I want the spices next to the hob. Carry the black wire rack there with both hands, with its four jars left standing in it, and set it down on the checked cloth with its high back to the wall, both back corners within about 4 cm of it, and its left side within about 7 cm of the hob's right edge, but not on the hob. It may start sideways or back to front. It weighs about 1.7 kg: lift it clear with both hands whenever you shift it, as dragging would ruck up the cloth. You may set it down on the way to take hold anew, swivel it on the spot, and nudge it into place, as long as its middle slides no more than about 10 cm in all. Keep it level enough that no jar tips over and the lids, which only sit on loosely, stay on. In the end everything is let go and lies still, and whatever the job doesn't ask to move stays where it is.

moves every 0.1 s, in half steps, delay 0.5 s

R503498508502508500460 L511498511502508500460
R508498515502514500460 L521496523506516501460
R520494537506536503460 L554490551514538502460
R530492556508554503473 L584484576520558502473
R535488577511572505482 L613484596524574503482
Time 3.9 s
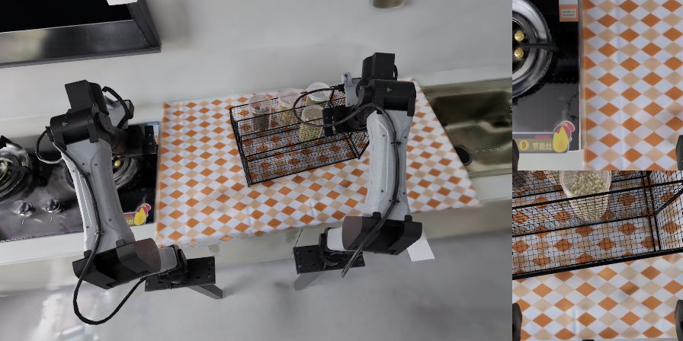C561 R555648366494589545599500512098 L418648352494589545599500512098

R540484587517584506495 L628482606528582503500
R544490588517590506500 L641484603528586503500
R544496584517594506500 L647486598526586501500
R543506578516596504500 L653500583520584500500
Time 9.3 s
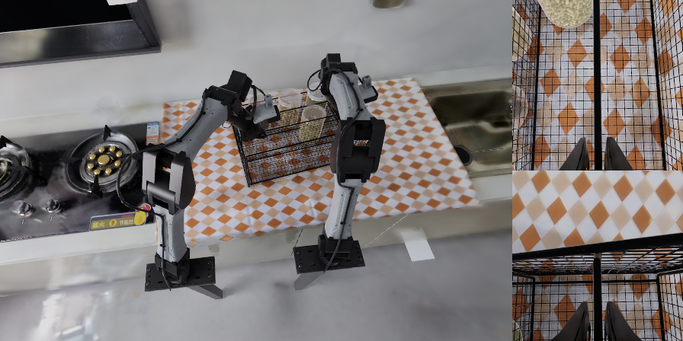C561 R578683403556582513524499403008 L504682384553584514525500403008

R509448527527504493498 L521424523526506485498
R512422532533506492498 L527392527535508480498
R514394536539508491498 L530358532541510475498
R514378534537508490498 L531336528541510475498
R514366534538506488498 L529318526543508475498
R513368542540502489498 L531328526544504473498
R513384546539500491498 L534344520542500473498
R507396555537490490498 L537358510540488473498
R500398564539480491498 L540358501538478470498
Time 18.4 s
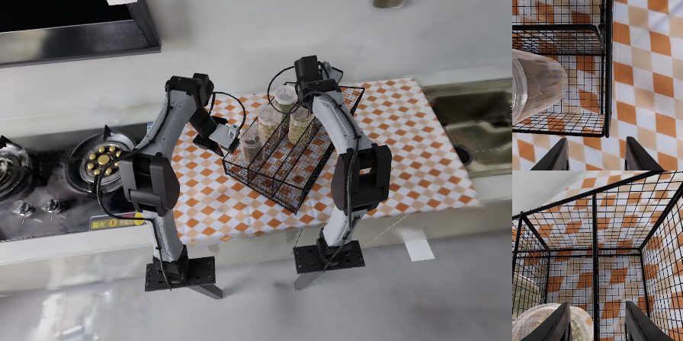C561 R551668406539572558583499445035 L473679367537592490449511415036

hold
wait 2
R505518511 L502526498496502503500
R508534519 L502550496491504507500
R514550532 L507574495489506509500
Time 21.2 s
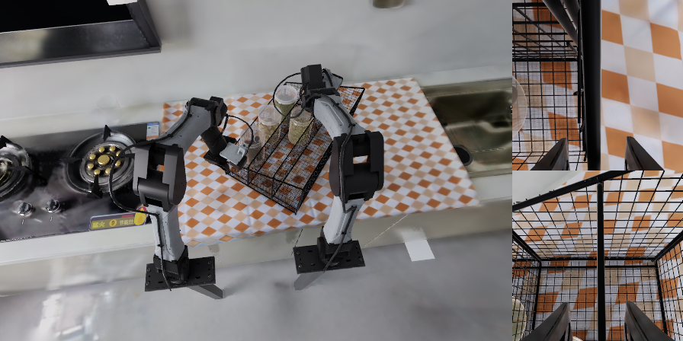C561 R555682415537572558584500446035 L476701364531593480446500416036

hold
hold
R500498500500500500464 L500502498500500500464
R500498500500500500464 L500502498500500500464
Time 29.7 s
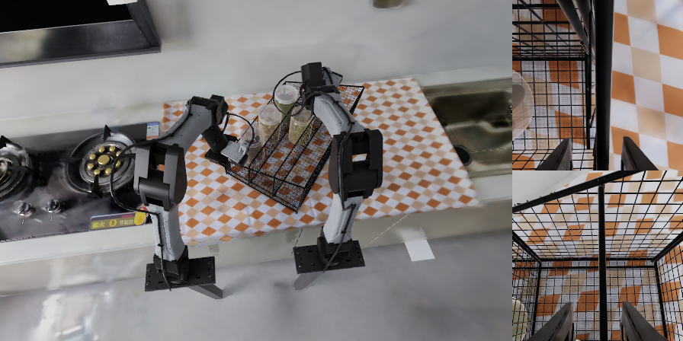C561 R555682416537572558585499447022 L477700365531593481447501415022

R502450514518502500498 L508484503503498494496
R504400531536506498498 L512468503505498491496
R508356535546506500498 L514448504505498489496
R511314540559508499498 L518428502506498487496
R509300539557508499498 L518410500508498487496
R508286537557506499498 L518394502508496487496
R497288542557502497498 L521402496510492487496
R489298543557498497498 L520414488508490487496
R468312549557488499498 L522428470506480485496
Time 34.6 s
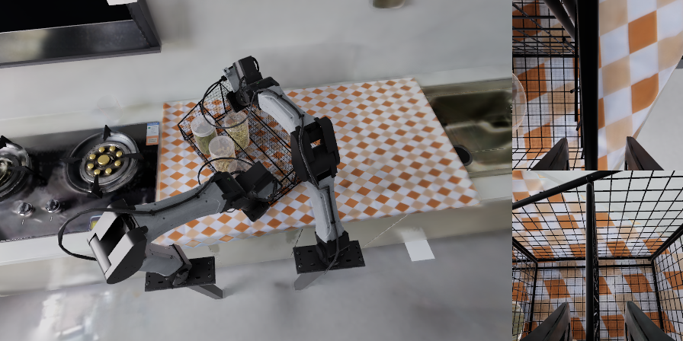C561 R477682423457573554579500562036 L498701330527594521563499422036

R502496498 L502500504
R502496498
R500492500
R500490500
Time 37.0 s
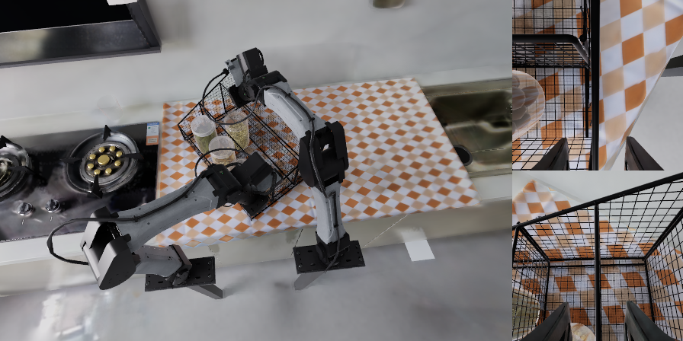C561 R480669418456570555579501562036 L499687330530592524563500422036

R561518415439554519500 L457414606552518486500
R566536417436558511500 L446412614565518494500
R568546420439562503500 L431414621570514502500
R570550422444566495500 L423418622570510508500
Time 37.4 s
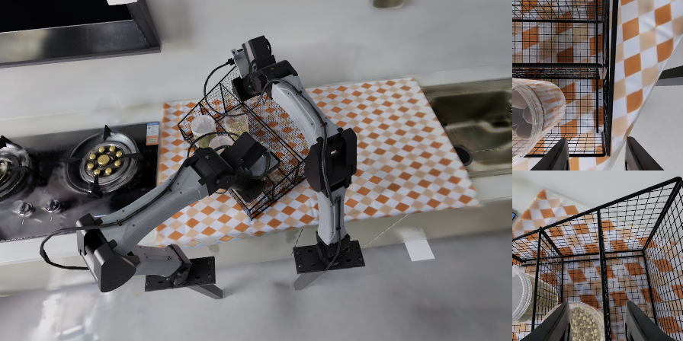C561 R484658411454571554582509557036 L497672336536589528564499423036

R570548416451574492500 L419432625559506511500
R567544409457580489500 L416442627549502510500
R557540396463584490500 L428460634528500499500
R546538387467586490500 L439474644514502488500
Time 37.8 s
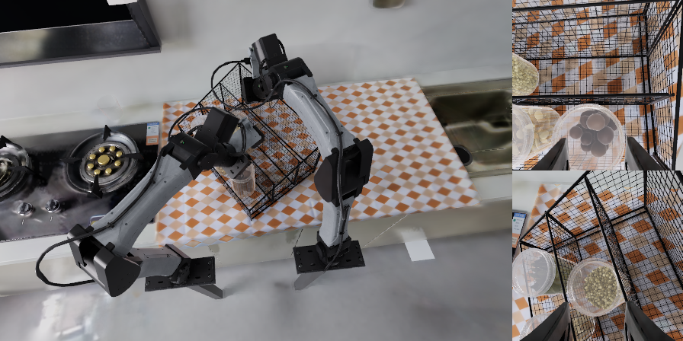C561 R492655399457577547590530532036 L488662354540580545563512423036

R539540378469584490500 L453496643501506472500
R535540373469582488500 L462514636493508461500
R530546367468576482500 L467532627489514454500
R529550362466570478500 L471540623490518452500
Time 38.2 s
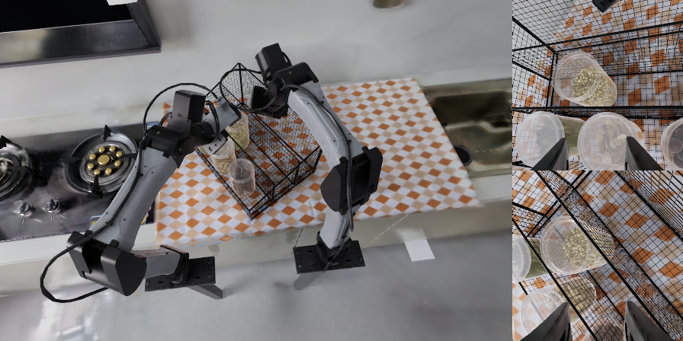C561 R500659387472587540594533494036 L472655373533569565564534431036

R526562364465564472500 L470546613495522455500
R524570366466560466500 L471546607499526458500
R524570386474552465500 L480538586504526464500
R522566402482546464500 L487530573508526469500
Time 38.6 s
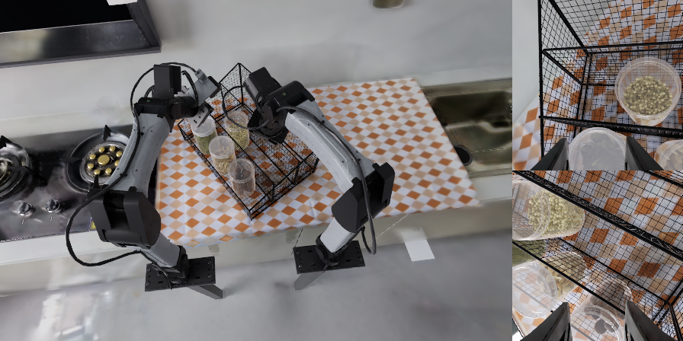C561 R502663365487593533585528455036 L459660401538567563571522433036

R526552435490536467500 L499518542507524477500
R527540457493528471500 L505504527508520481500
R531526479497520473500 L509494507506516487500
R529520489497512475500 L508488497503512488500
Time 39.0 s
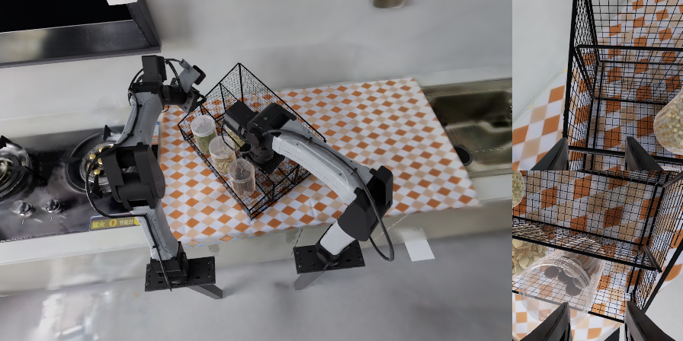C561 R500670347498598521575515435036 L451671418551563558571506430036

R529514495497508475500 L507488495503508492500
R529514495497504475500 L505494495501508492500
R529514495497502475500 L503496494501506494500
R529514495497500475500 L503496494501506494500
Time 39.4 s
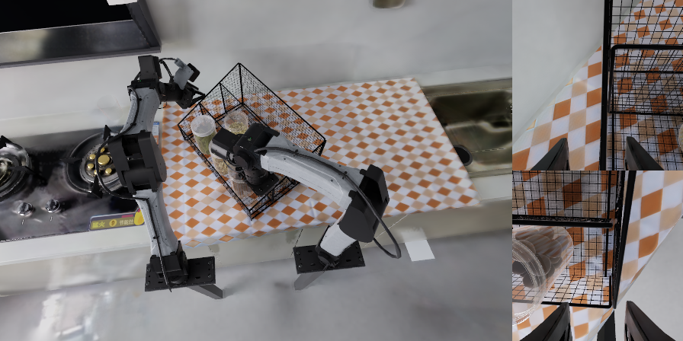C561 R499677336506599514565507424036 L449677427561557555566501425036

R525512495496500479500 L500498496501504494500
R521506494498500484500
R515502496499500490500
R508500497
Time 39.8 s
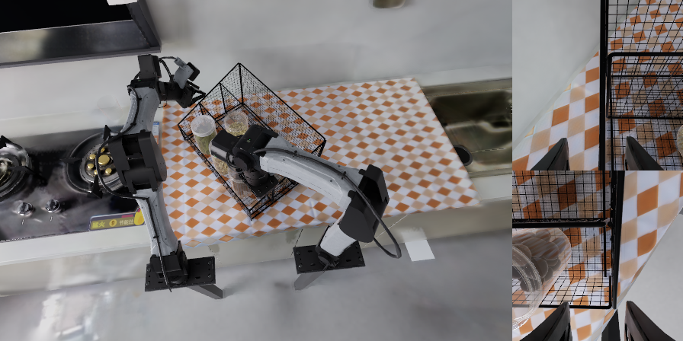C561 R499677335508599514562506422036 L450676427563556554565501424036

L502504500
L500504500
hold
hold
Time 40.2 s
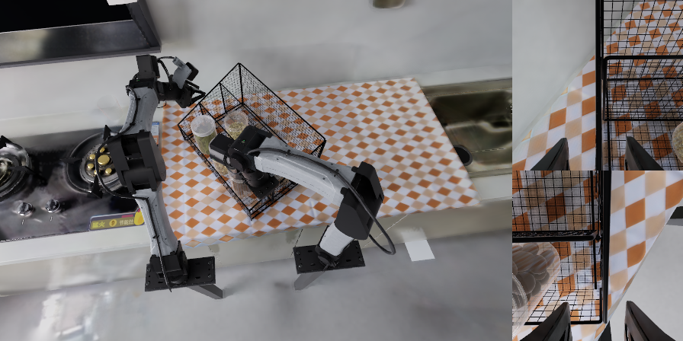C561 R502679335516598513562500421036 L450675427565554553563500423036

hold
L500504500
R498522500 L511516509
R502544500 L520528518
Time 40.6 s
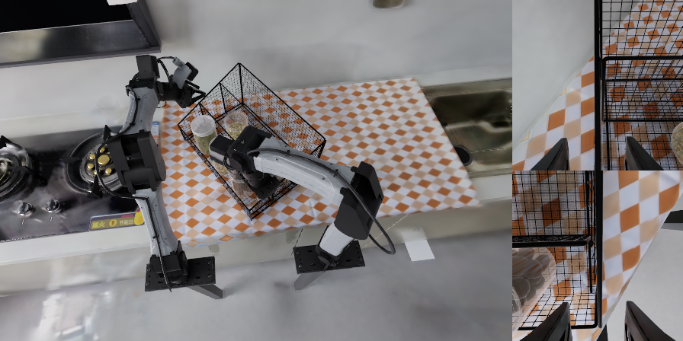C561 R503679335518597513562499421036 L450675427566553553563500422036

R502568504 L531540526
R497574510503498508500 L539548531
R492566517505498513500 L543544531
R487558521506498515500 L538534533
R485540522508498515500 L527520529
R485530520506498515500 L519506528502494502500
R486514516507498513500 L511492524504494502500
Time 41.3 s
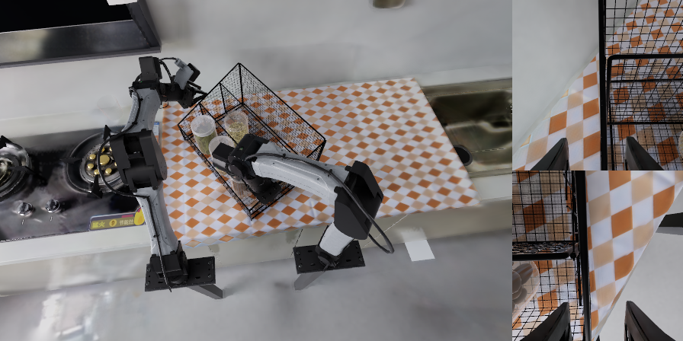C561 R506687333523597510562494421036 L451678429566553553562500422036

R488504515505498511500 L506484519504494502500
R491498511505498509500 L505484513504496502500
R493496509503498508500 L503488510
R495496507503498506500 L503488510
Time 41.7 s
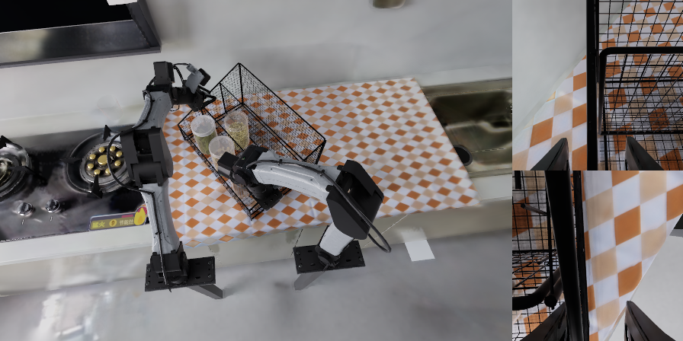C561 R506697334522597510561494421036 L458687432567554551562497421036

R495494507501498506500 L503490510
R497494506501498506500 L503492508
R498494504 L503496504
R498496502
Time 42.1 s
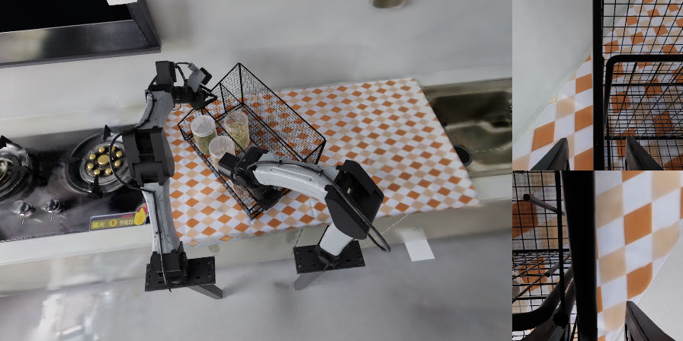C561 R505699335520597512561497421036 L458686433567554552562498422036

R498498498
hold
hold
hold
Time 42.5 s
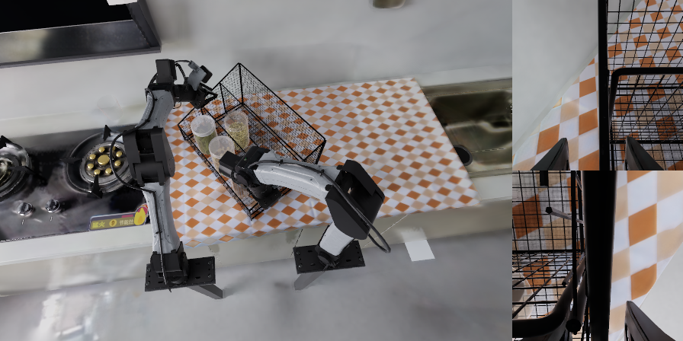C561 R505699336519597513562498421036 L458685435566554553563500422036

R498500498500500500464 L500500500500500500464
R500500498500500500464 L500500500500500500464
R500500498500500500485 L500500500500500500485
L496500503
L496500503
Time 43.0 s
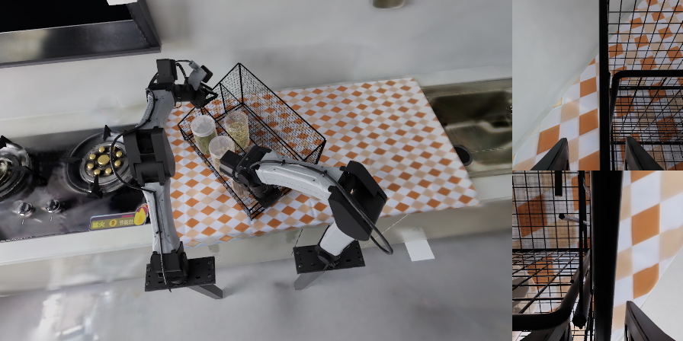C561 R505699336517598513562500422036 L459685435565554553563500423036

L496500503
R506490501500500498496 L503444506517502496496
R512480501503502494496 L511388509529508489496
R518464502503502494496 L517346506538510486496
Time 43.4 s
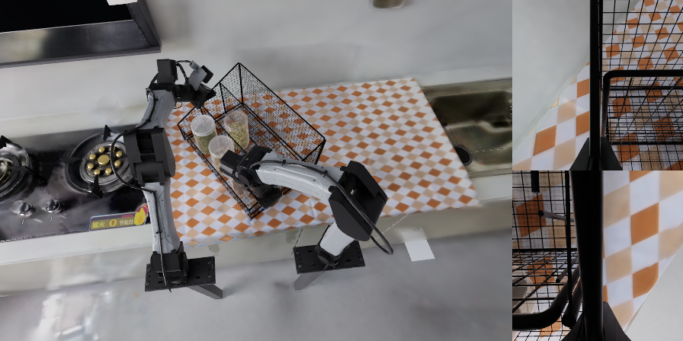C561 R505698336517598513562500421005 L459685434566554552563499422004

R522446501503502492496 L522302503546514483496
R524430501503502492496 L520284500546514483496
R524416503503500492496 L516268500546512483496
R525418509505496493496 L510270499548508484496
R526426515505490493496 L500284498546504485496
R529444526505482495496 L482300500548498486496
R530454538506474497496 L466296502552490488496
R533456544508464497496 L445292491554482488496
R533456546508458497496 L430286482558472491496
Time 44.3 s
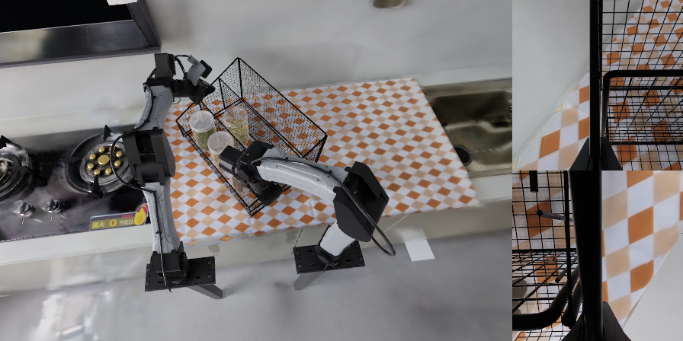C561 R505693337517598514562500421005 L459679435566553553563499422004

R528454570512446499496 L405272470563460493496
R527454594516438500496 L387260466567452496496
R523456624520434500496 L383258470571446496496
R519454641524432501496 L384260474573444499496
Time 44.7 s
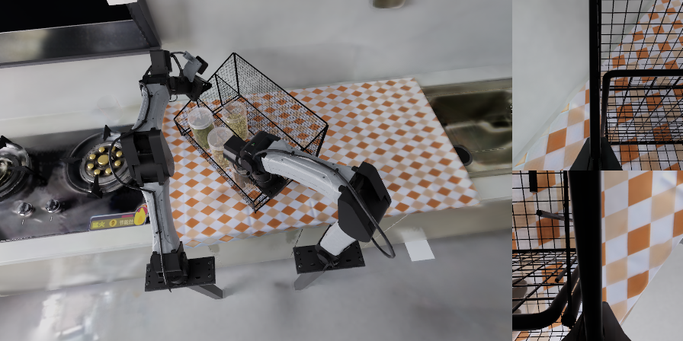C561 R509689340518597513567498425005 L456677435564553555567497426004

R513454663524436499496 L393264489573446499496
R505458680526440499496 L397270504572448501496
R498460687524444499496 L403280521572450501496
R496460689524446499496 L408286527572450503496
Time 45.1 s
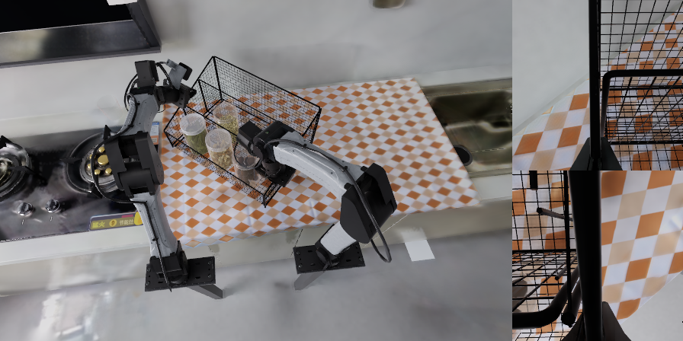C561 R515688350513598516584498446005 L438677428546556569584496446004

R492454686524450499496 L418274530574454503496
R488450684524454499496 L426260533578456505496
R484446669526460501496 L435256535580460508496
R484446653526466501496 L446256534580466508496
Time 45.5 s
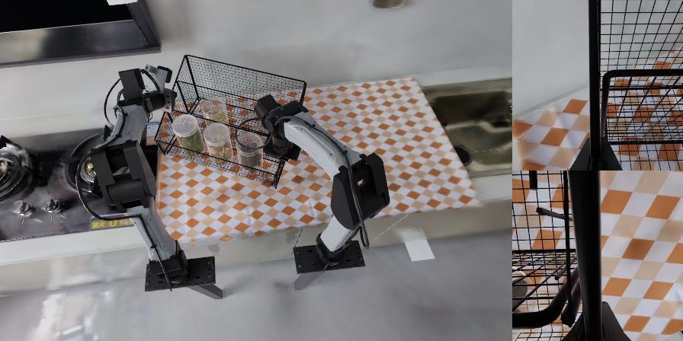C561 R518687368508598519595498468005 L425676425528556578595497469004

R487448623524474501496 L458260531577474509496
R488448603524480501496 L468264530575478511496
R490448583524486501496 L476270529573484511496
R491446573524490503496 L481274528573488511496
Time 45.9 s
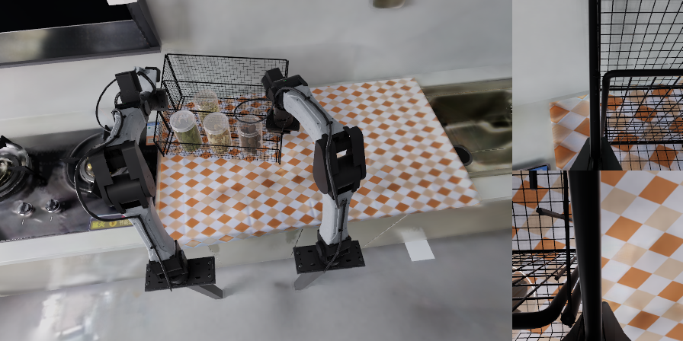C561 R518688393503598520600499491005 L415676427509555583600497492004

R492448564528494503496 L482282530573492513496
R493452558530498504496 L486290533573496513496
R496462552530500504496 L490304533573498513496
R494472552530500504496 L492318535573498513496
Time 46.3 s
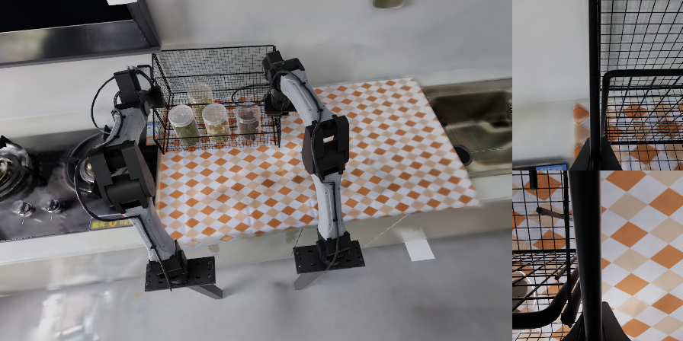C561 R516688409499598522600500505005 L409675428497554584600498505004

R496484550530500504496 L492330535573500513496
R497486546528502503496 L492336535571500513496
R499482540526502501496 L492340533567498512496
R499472538526500501496 L494336532565498510496
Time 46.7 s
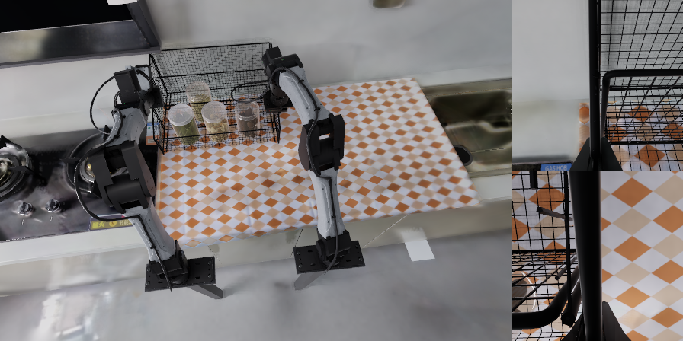C561 R515689413498597522600500509005 L408675428494554584600498509004

R500472532522498503496 L493366525553496508496
R500484516514498502496 L492412515535496508496
R502496498504498500496 L494464497515494506496
R502510486496496502496 L496512481498494504496
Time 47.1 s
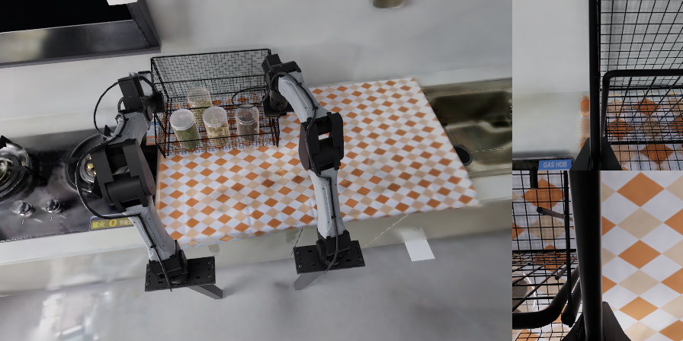C561 R515696413498598520600500509005 L407683427493555583600499510004

R501506488494496501532 L496504481500494504532
R501500490496496502532 L496498481498494504532
R501500492496498502522 L498496484498496502523
L501488488
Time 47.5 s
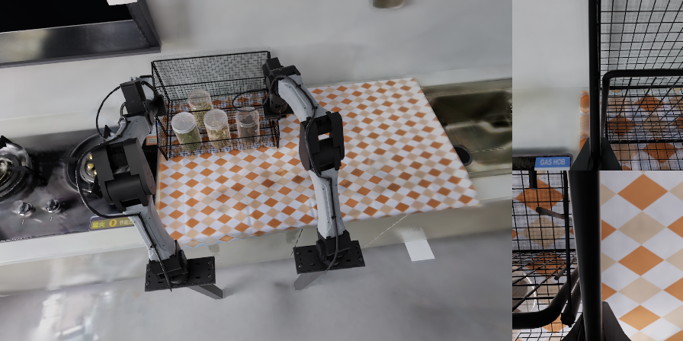C561 R515699414498597523599500510005 L407685427492554584599499511004

R498496502 L505488489
R498496504 L505488489
R497496506 L505488489
R497496506 L505488489
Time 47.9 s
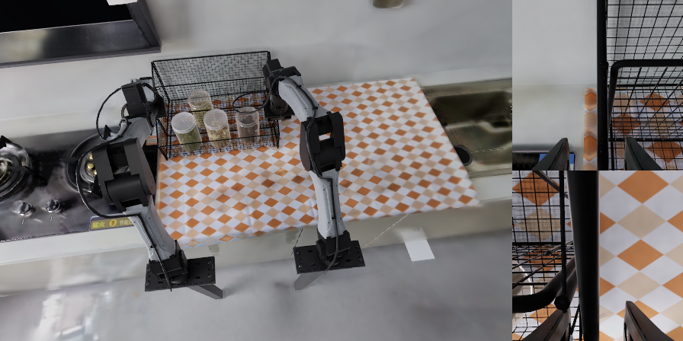C561 R515699412498598521599499512035 L406686426489554583599500513035

R499496506 L505488489
R499496506 L505488489
R499496506 L505488493
R497496506 L502490496
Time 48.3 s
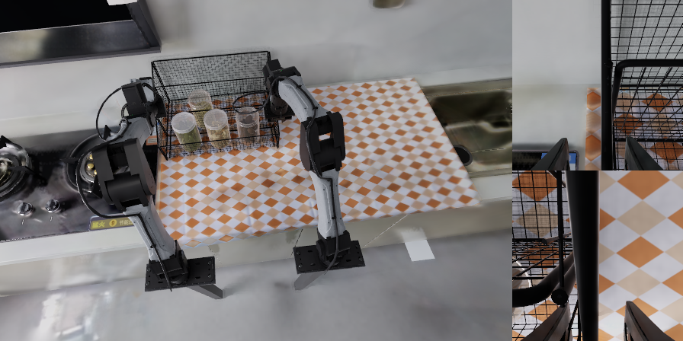C561 R515699412498598520599499512035 L406686426488554583599500514035

R497496506
R497496506 L502504500
R498496504 L502506500
R498496504 L502504500
